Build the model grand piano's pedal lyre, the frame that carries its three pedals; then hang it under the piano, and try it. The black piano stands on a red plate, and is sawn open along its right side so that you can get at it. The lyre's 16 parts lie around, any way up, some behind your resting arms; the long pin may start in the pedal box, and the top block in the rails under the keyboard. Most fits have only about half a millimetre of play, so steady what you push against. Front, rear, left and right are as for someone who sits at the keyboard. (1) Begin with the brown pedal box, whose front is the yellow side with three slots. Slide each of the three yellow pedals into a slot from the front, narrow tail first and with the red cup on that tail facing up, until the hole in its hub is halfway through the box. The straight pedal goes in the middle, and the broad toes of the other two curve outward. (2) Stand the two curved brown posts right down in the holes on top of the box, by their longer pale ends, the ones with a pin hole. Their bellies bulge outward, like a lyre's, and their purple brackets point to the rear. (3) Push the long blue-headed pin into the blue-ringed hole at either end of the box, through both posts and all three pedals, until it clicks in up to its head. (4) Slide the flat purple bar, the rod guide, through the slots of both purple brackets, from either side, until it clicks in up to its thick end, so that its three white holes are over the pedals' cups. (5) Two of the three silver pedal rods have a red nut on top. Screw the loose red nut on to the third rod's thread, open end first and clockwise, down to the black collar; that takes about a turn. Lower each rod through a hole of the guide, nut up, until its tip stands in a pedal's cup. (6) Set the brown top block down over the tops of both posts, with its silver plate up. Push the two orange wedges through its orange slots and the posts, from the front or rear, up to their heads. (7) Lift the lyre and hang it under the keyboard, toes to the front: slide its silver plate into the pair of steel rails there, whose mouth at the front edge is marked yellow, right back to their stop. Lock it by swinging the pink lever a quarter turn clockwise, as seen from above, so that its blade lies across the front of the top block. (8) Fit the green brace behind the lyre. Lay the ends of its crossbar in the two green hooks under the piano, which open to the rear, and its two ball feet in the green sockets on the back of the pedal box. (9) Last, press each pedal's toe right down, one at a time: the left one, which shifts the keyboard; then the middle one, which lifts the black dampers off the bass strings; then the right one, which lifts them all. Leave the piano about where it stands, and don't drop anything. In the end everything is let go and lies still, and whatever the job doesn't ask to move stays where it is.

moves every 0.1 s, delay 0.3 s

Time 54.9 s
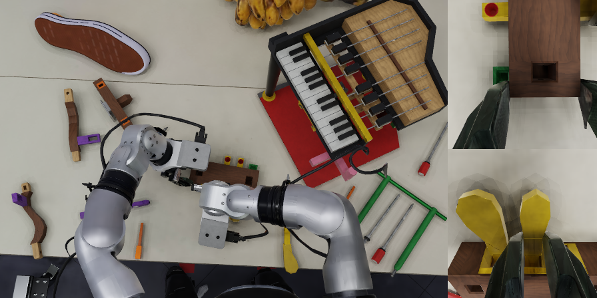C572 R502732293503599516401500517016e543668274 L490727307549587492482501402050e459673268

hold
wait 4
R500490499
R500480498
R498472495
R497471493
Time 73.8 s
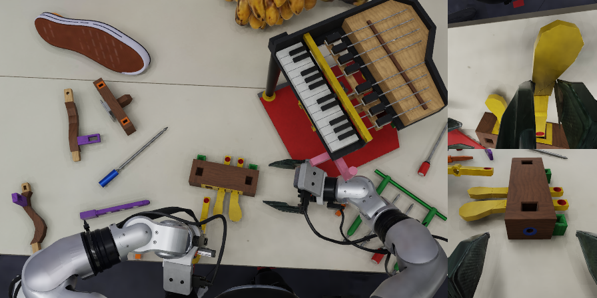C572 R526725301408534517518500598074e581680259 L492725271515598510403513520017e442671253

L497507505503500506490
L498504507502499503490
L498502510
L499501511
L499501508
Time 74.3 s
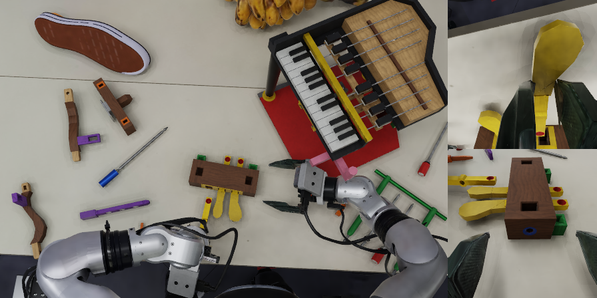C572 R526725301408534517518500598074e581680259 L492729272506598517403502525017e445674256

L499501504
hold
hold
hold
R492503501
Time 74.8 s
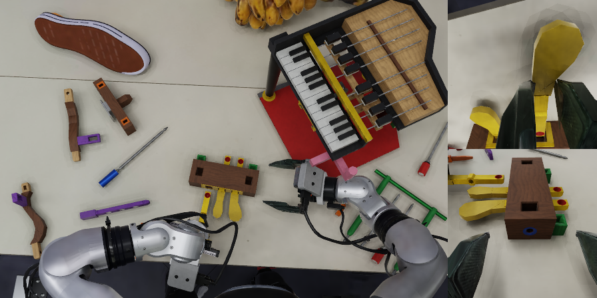C572 R526725301408534517518500598074e580680259 L492729275504598518403500525017e446674257

R486505502
R484506503
R490505504
R492504504
R493504503
R494503502
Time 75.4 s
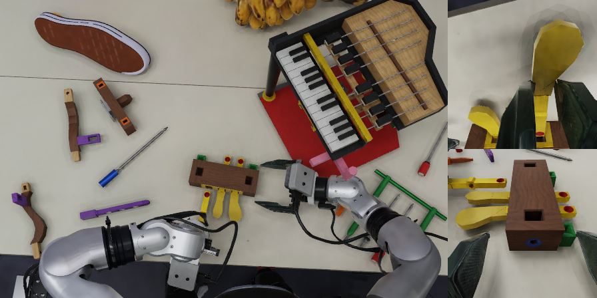C572 R521726301407533516517500598074e579682261 L492729275504598518403500524017e446674257

R494503502
R494503502
R493504502
R496503502
R499502502
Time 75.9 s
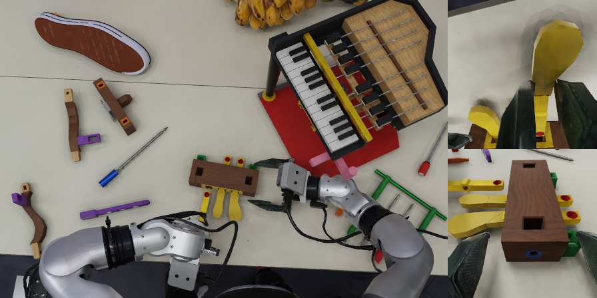C572 R518727302407534517518500598074e576683262 L492729275504598518403500524017e446674257

R500501501501500500460
R500500500501500500460
R500500500500500500460
R500501500500500500460
R501501500500500499460
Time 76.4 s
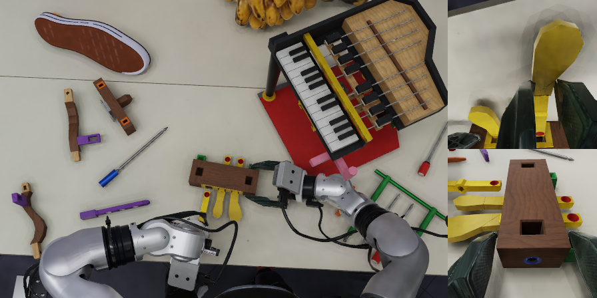C572 R516728302407534517518500598056e575684262 L492729275504598518403500524017e446674257

R501500500500500500460
R500501500
R501502500
hold
hold
hold
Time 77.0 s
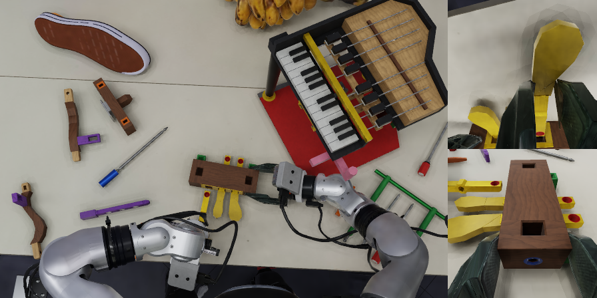C572 R516728302407533517518500598050e575684262 L492729275504598518403500524017e446674257

hold
hold
hold
L501500503
L502500507501500501490
L502500510
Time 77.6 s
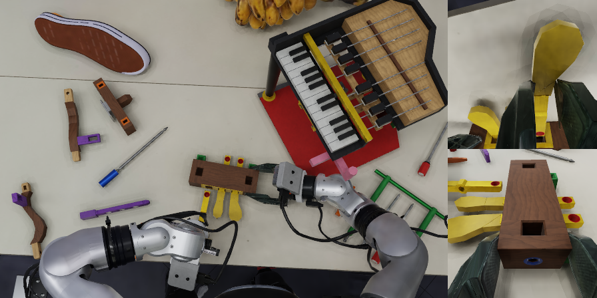C572 R516728302407533517518499598050e575684262 L492729275504598518403500524017e446674257

L501500511
L501500517
L503500522
L504500524
L503500524
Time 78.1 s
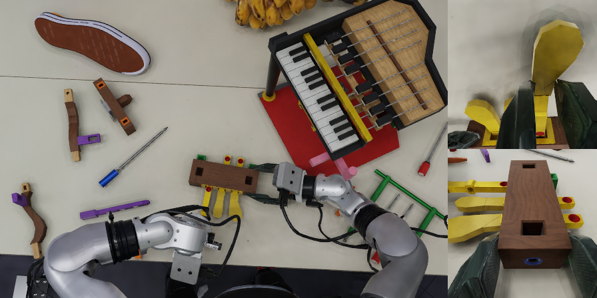C572 R516728302407533517518499598050e575684262 L492729279503598519403499524017e448674259

L503499524
L503499521
L502499517
L501499514
L501499512
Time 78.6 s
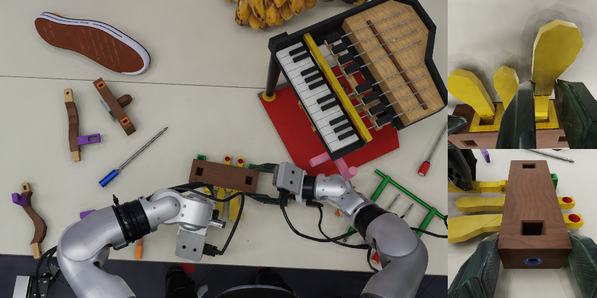C572 R516728302407533517518499598050e575684262 L494729290503598519403498524017e453673264

L500498509
L500498509
L501498509
L501498509
L500500507
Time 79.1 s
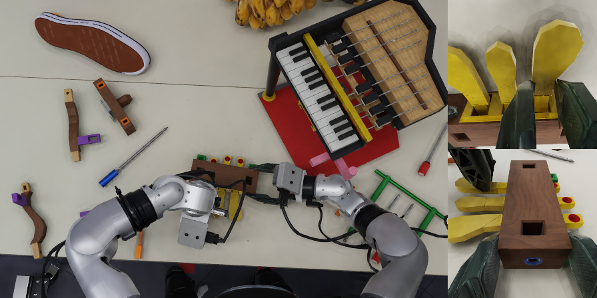C572 R516728302407533517518499598050e575684262 L495730293503598517403499524017e455673266

L500502505
L500502504
L500501503
L500501502
hold
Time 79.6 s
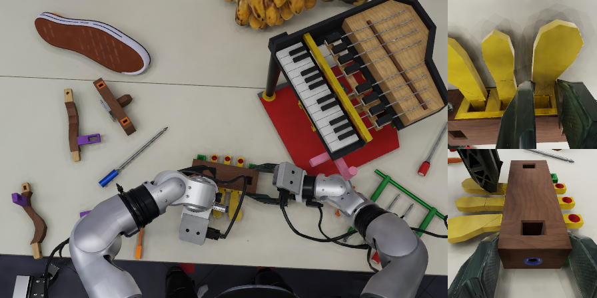C572 R516728302407533517518499598050e575684262 L495730295503598518403499524017e456673266

hold
hold
L500500501500499499514
L500500500500499499506
hold
L500498501
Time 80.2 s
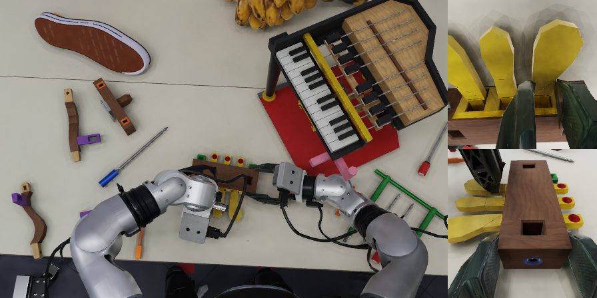C572 R516728302407533517518499598050e575684262 L496730296503598518403499524018e457673266

L500498501
hold
hold
hold
hold
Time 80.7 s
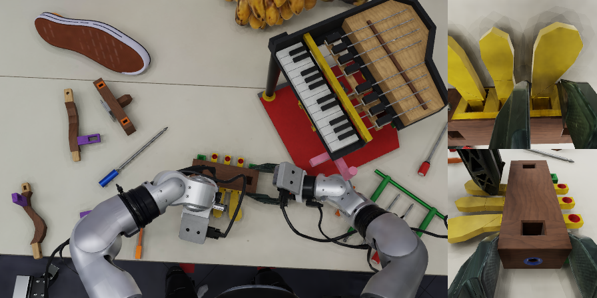C572 R516728302407533517518499598050e575684262 L496731296504598518403499523022e456673266

L500489499500501501500
L500479497
L501473495
L501474493
L495484499501496494500
L489494504504491488500
L487499509506488484522
L488499511508488484522
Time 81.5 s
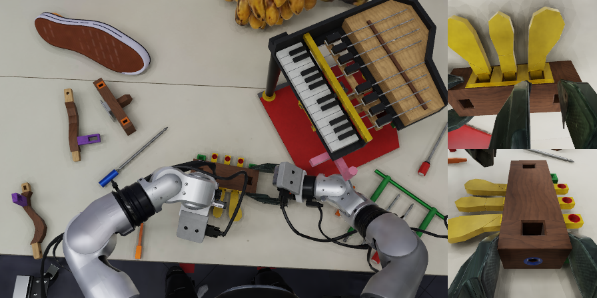C572 R516728302407533517518499598050e575684262 L494721295504598520403499523022e453669264

L488498512508487484512
L488498511508487484500
L488497511508487483500
L488497511507486483500
L487497511506485484500
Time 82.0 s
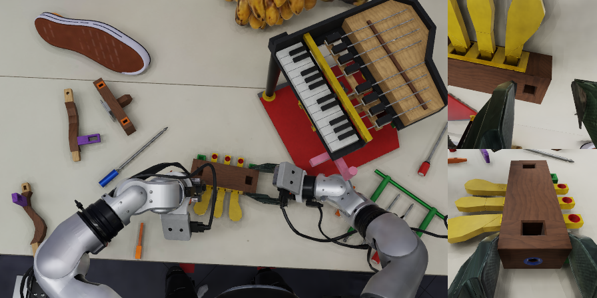C572 R516728302407533517518499598050e575684262 L488721298520594529402519504043e445670257

L488498511506486483500
L487498510505485483500
L485498510505485484500
L485498510504484484500
L486498509504484483500
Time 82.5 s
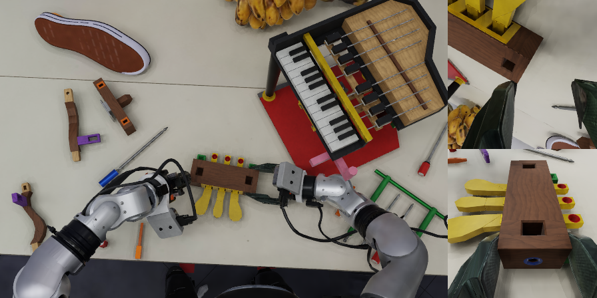C572 R516728302407533517518499598050e575684262 L482721302534584542411543485043e439670248

L485498509503483483500
L484498509503483483500
L483498508502483483500
L483498507502483484500
L482498507501483484500
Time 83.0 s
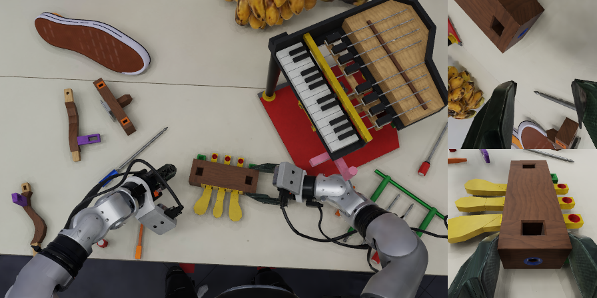C572 R516728302407533517518499598050e575684262 L475721306542571556432566467043e436670242

L482499507501483484500
L482499507500482484500
L482499506500482484500
L481499506499482484500
L480500505499482484500
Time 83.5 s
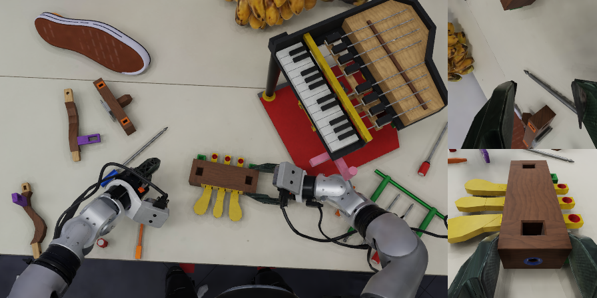C572 R516728302407533517518499598050e575684262 L469721309542561568460579454043e435671239

L481500505499482485500
L481500504499482485500
L481500504498482485500
L482501504498482484500
L482501504498482484500
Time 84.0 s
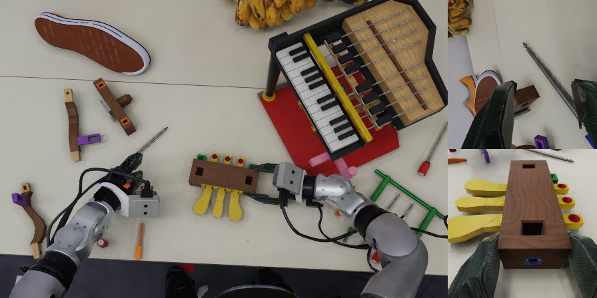C572 R516728302407533517518499598050e575684262 L462721311537553576489584447043e435672237

L482501503497482484500
L482501503497482485500
L482501502496482485500
L481502502496482485500
L481502501496482485500e500505495
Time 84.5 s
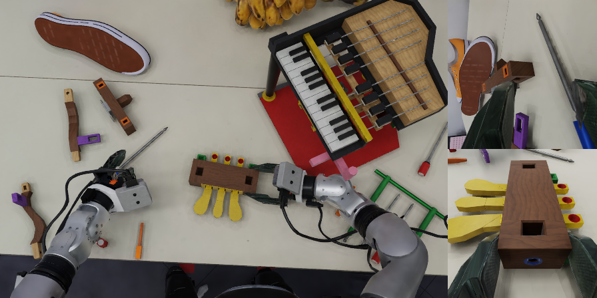C572 R516728302407533517518499598050e575684262 L455721313528549583522581445043e435673236

L481501501496481485500
L482500501496481485500
L484499502496482485500
L483502501495483485500
L482502500494483486500
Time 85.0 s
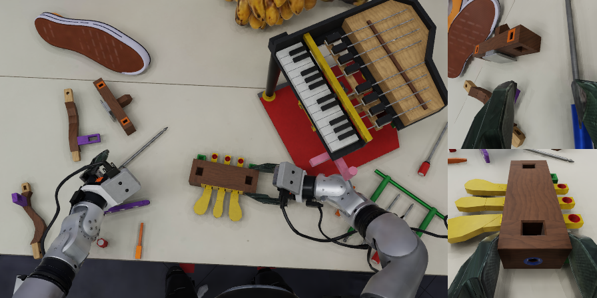C572 R516728302407533517518499598050e575684262 L448721314516549586553569451043e435675235

L482502499494482486500
L483502499494482486500
L482502499494482485500
L482501500494482485500
L482501499494482486500
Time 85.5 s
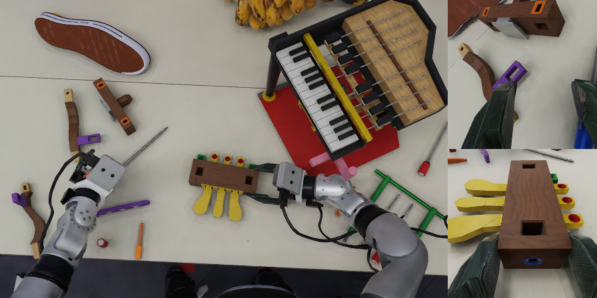C572 R516728302407533517518499598050e575684262 L441722315504555584579549464043e435675235

L483502498493483486500
L482503498493482486500
L482502498493482486500
L482503497493482486500
L483503496493484487500
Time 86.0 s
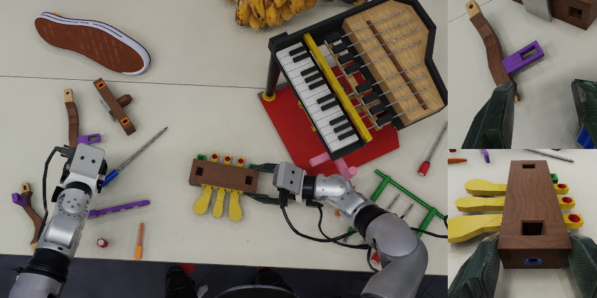C572 R516728302407533517518499598050e575684262 L435722315496562579593530481043e435675237

L485503496494486488500
L487502496495488490500
L489502496495489491500
L489502496495489492500
L489502496495489492500
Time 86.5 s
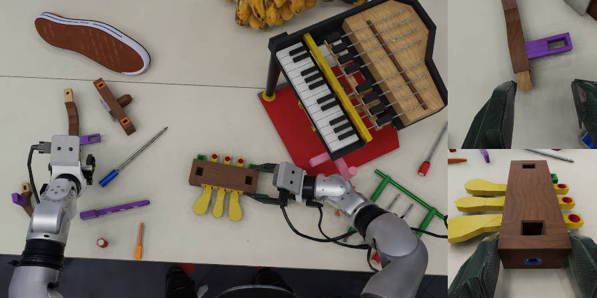C572 R516728302407533517518499598050e575684262 L429722315491570571599511502043e436675240

L490503496496491494500
L493502496497495496500
L496502497
L498501498
L498501499
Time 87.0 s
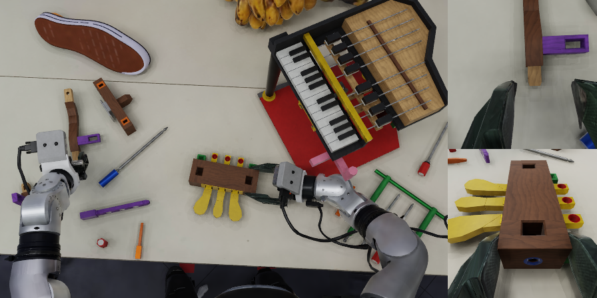C572 R516728302407533517518499598050e575684262 L426722315490575565599500515043e437675243

L498501499
L498501499
hold
hold
L499508504
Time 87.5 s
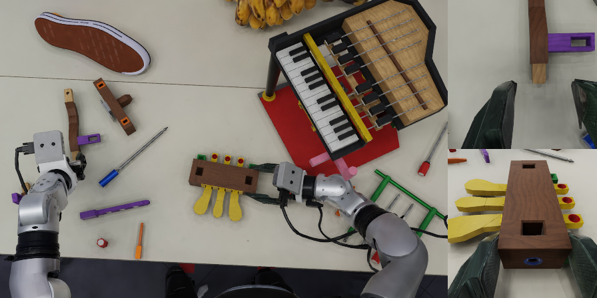C572 R516728302407533517518499598050e575684262 L425723314490576564599500516043e438676244

L499514507
L498516508
L496513506
L496508504
L497507503
L498507503
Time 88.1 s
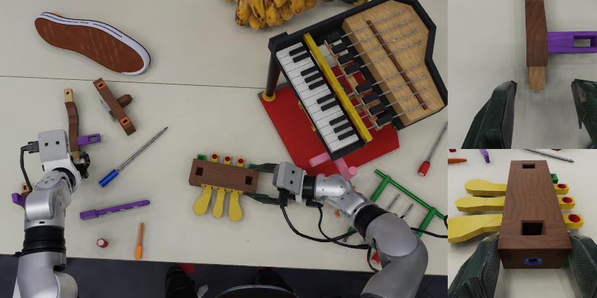C572 R516728302407533517518499598050e575684262 L426727316491576564599499516043e439678246

L499507503
L498507503
L499508503
L499508504
L498505502
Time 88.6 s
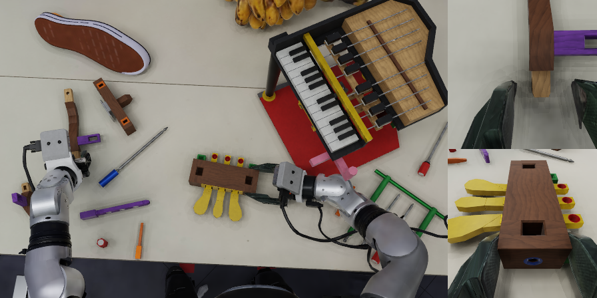C572 R516728302407533517518499598050e575684262 L425731318490576564599499517043e441680249

L498502501
hold
L500500500500500501460
L501500501500500501460
L502500501500501500471
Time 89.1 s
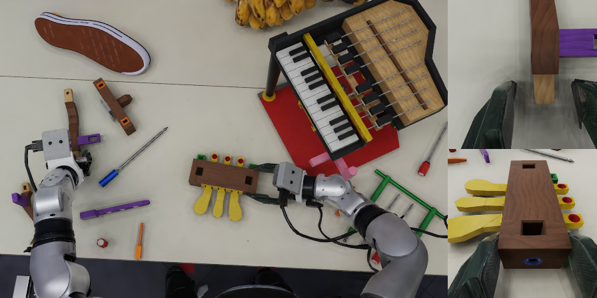C572 R516728302407533517518499598050e575684262 L425733319490576564599499517043e442681250

L500501500500500500487
L500501500500500500487
L500500500500500500487
hold
hold
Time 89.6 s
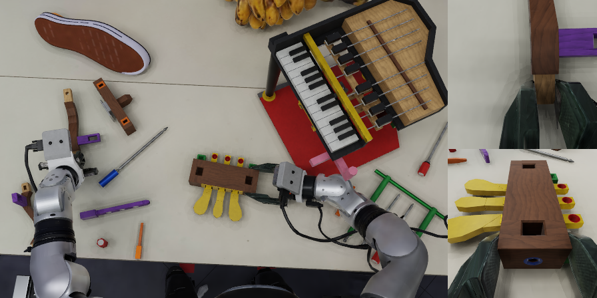C572 R516728302407533517518499598050e575684262 L425733319490576564599499517014e442680250

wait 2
L499485500
L499470500
L500465500500501508490
L501469500500502515490
L503473499500503520490
L503475498501502521490
L505476499502502521490
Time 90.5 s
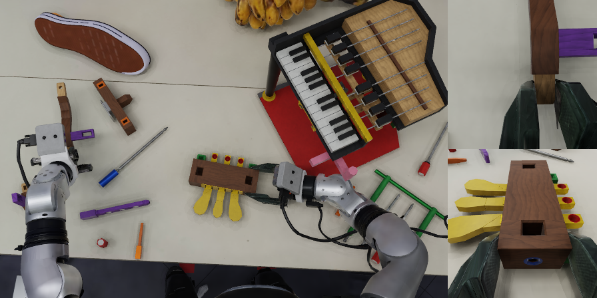C572 R516728302407533517518499598050e575684262 L423724319485575564598506516014e440677249

L506477499503503522490
L505477499503503522490
L505477498504503522490
L504477498504503522490
L504477498505503523490
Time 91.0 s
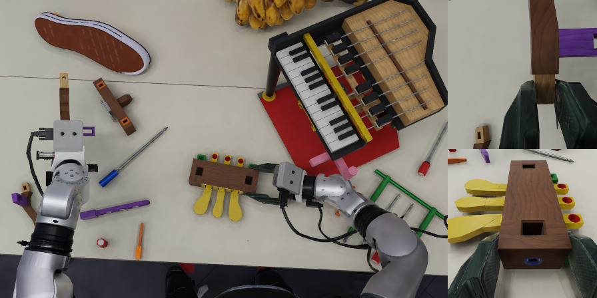C572 R516728302407533517518499598050e575684262 L425714318464566566592537512014e438674246

L504478498505503523490
L505479498506504523490
L505479498506504523490
L505479498507504523490
L506478498508504523490
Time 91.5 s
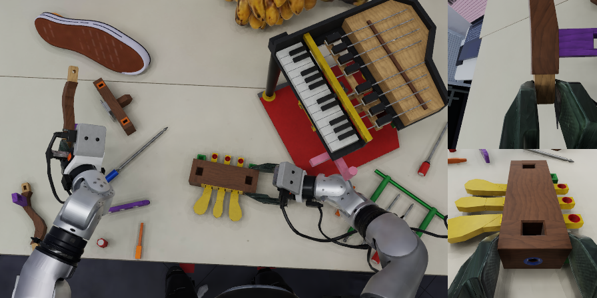C572 R516728302407533517518499598050e575684262 L428706317450547573576564511014e438674245

L507480498508505523490
L509480498508506523490
L509481498508506522490
L510481498509506522490
L510482498509506522490
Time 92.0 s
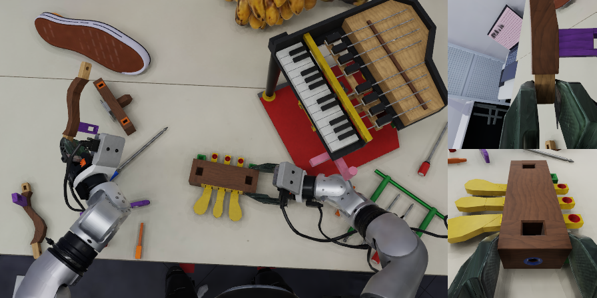C572 R516728302407533517518499598050e575684262 L431698316444522580552584513014e438675244

L512482498509507522490
L513482498509507521490
L513483498510507521490
L513484498510508521490
L514485498510508521490
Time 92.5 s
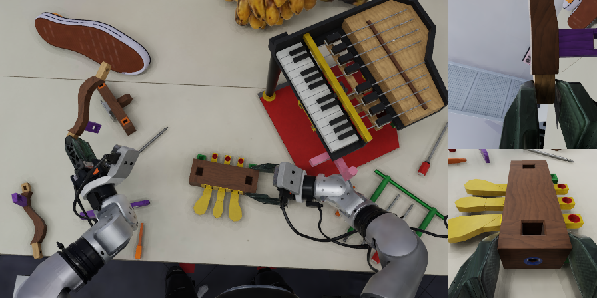C572 R516728302407533517518499598050e575684262 L435691316450495586526595520014e438676244

L515485497510509521490
L515486497511508521490
L516487497511509520490
L516488496510509520490
L517488496510510520490
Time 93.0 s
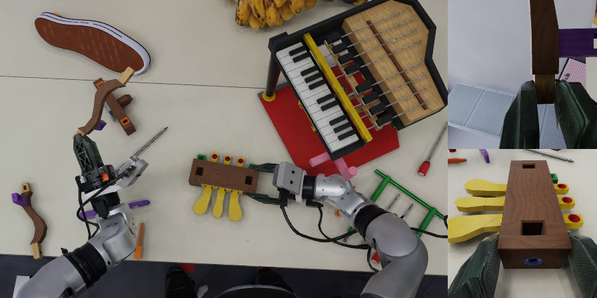C572 R516728302407533517518499598050e575684262 L441686315466471589500595531014e438677243

L518488496510510520490
L518488497511510520490e500505497
L519489496510511520490e500505497
L519489497510511520490
L520488497511511519490
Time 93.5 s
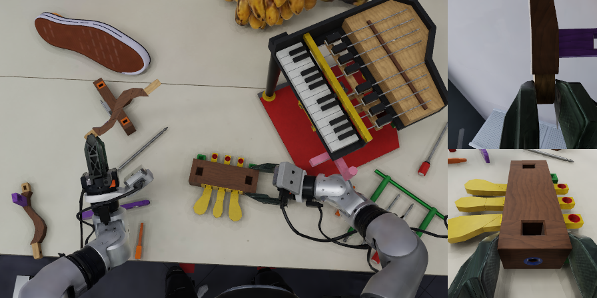C572 R516728302407533517518499598050e575684262 L448682313490452587480587546014e438678243

L520492496510511520490
L521494495509512519490
L521495496509512519490
L520495496509511519490
L520496496509511519490
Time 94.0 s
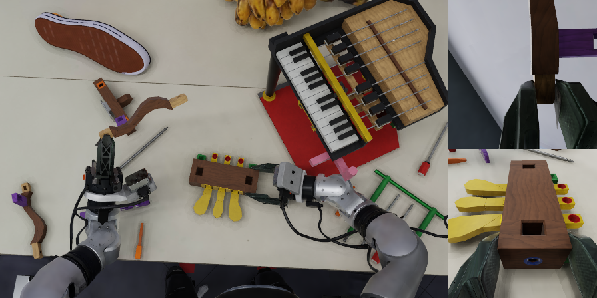C572 R516728302407533517518499598050e575684262 L456678312519440578467571562014e438678244

L522497495508512519490
L522498495507512519490
L522499495507512519490e501501502
L521500496507512519490e502502503
L521499496508511519490
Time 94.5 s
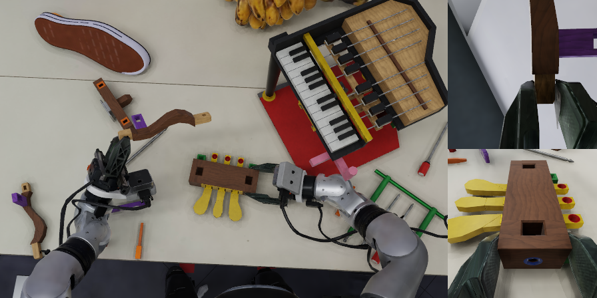C572 R516728302407533517518499598050e575684262 L467675310552441562463550578014e439677246

L522497497508512518490
L523499496507512518490
L523502496506512519490
L522503496505511519490
L522503496505511519490
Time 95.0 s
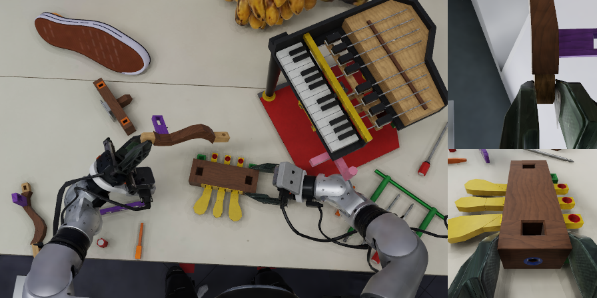C572 R516728302407533517518499598050e575684262 L476675308575451545467532589014e440676248

L523503496505511519490
L523504497505511519490
L524505498504511518490
L524505498504511518490
L524505498504510519490
